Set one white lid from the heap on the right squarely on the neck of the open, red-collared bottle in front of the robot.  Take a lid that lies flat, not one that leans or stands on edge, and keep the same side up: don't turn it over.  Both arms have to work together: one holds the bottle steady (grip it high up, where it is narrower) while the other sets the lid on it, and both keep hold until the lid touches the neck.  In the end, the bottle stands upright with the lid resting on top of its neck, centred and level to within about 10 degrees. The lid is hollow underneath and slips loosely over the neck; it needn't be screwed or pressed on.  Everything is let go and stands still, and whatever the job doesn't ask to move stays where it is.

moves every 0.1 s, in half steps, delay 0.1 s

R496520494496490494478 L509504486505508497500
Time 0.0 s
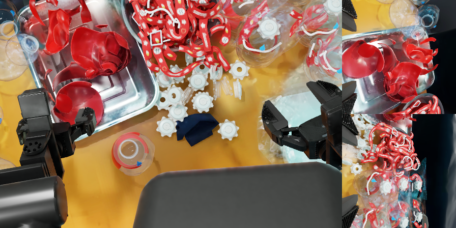C580 R560717302468557576591497541083e608647180 L442742296492581559599500514082e461677181

R492538487490482491478 L518506472511514497500
R486562479484470484480e573512564 L528516446516522497500
R480580472482462479488e582518584 L539520433520530496500e452444396
R480590472481456475500 L540528416521534494500e449434399
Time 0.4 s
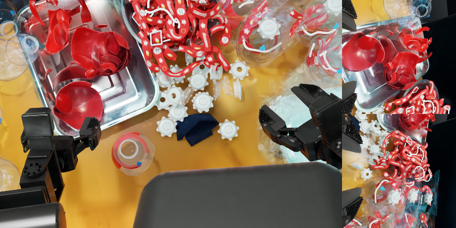C580 R557727298462566565583493555061e616649188 L447742291502573569600497501082e458672170

R475594467478454476500 L548532413523538493500
R476594471479454474500 L546534412523538495500
R476596471477454473500 L544534411523536495500
R470596475477454475500 L547532416525536494500
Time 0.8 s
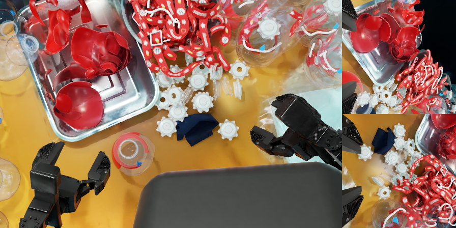C580 R553746291459582539559491580060e626656209 L457745276525557578596495473082e450662155

R468596483479454474500 L546534418525536496500
R469582492482460477500 L537530432520530496500
R471566499485468482500 L530524449516526497500
R480546504490478486500 L520516466511518497500
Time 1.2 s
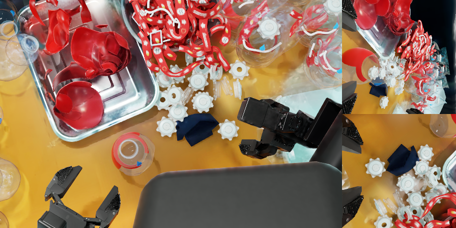C580 R547764287465593514531497595060e623664232 L465750261546542578587498450082e448662156

R485532506493484489500 L513512479509512499500
R489516503497492497500 L507506492504506499500
R497506503 L505504497
L504500501
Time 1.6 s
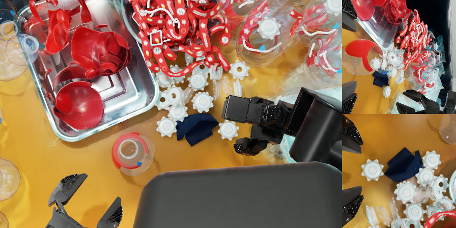C580 R544770288469595507522499598060e619667241 L467752257552538577583500444082e448664160

hold
hold
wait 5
R493520502 L518508523
R486540504 L534516545
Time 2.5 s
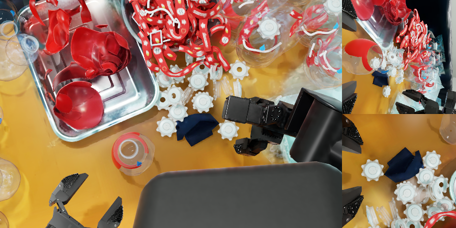C580 R544771288469595507522500598060e618668241 L468753258552538576583500444082e448665161

R481554506 L548522566
R480562508 L551530576
R485552506 L543526567
R490538505 L531520552
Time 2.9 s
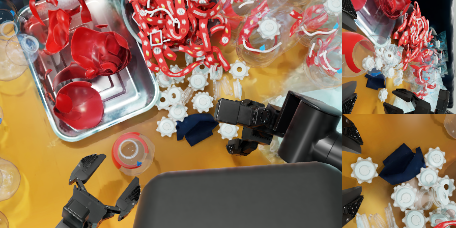C580 R541781289469595507522500598060e612671242 L478758270552538576582500443082e453671169

R494524506 L517516533
R492516504 L511510523
R495508503 L503506511
R495502503 L501502504e492500506
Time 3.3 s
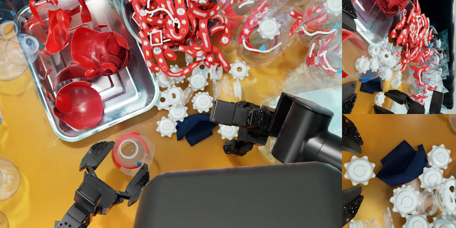C580 R540786289469595507522500598060e608673242 L482761276553538576582500443082e455674175

R497498503 Le491498501
R495498503
R497498503 L496500501
R497498503 L496500501
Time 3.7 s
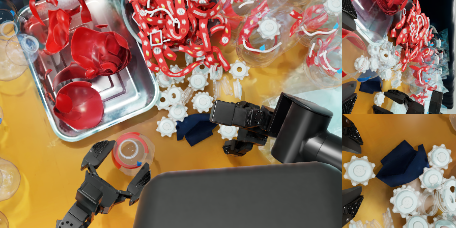C580 R540787289469595507522500598060e608673242 L483761277553538576582500443082e454674175

R497498503 L496500501
hold
hold
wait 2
R498500499500500500460 L500500500500500500476
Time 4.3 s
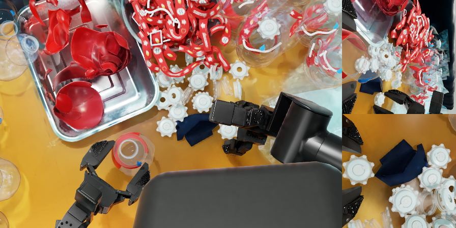C580 R539786289469595507522499598060e608673243 L482761277552538577583500444082e454674175

R500500500498500499460 L500500500500500500476
R500500500498500499460 L500500500500500500479
R503500499500500500460 L500500500500500500488
R503502497500500500460 L501502498500500500492
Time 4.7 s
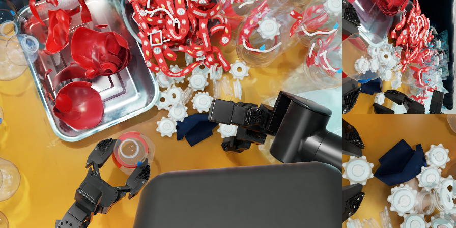C580 R539786290469595507522500598049e607673243 L482761277552538577583500444067e454674175

R501502496500500500460 L501502498500500500492
L500502500500500500492
R503474499
R503446499
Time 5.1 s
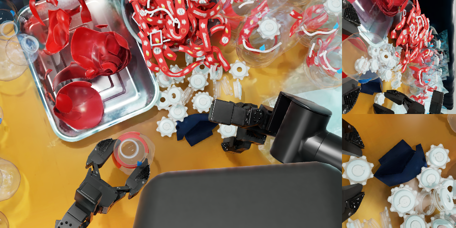C580 R539785289469595507522500598049e608673243 L482761277552537577583500444067e454674175

R479414499500494500490
R458396494500488500490
R422394487503478503490
R403402482503470503490
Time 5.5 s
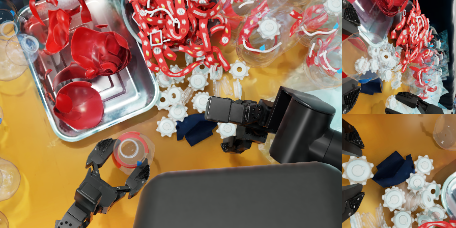C580 R535769287471595504516501599049e611671245 L482761277552537577583500444067e454674175

R392406475501466503490 Le487498500
R393406479503466503490 Le485496501
R387412477501466503490
R387420477501466503490
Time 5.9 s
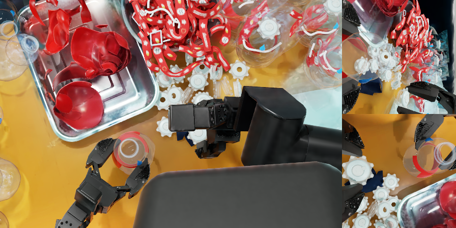C580 R515751282470595497493501600049e603671258 L482761277552537577583500444067e452674176

R395438480503468503490
R411456483504474501490
R436476489503482499490
R455486496503488499490
